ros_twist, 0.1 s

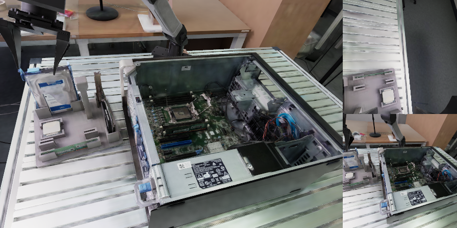R 510 -187 223, 63 11 -77, 49 -82 28, 62. Camera 799 167 512, -68 -12 -72, -29 95 12

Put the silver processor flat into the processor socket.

twist: {linear: {x: 0.021, y: -0.016, z: -0.274}, angular: {x: 0.09, y: 0.42, z: 0.12}}
gripper: {position: 0.062}
